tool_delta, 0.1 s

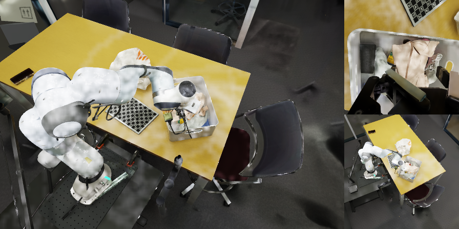R 42 908 623, -8 92 38, -25 -39 89, 76. Camera 1123, 1 84 54, 100 -2 0

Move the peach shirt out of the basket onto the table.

R462472527500503504501
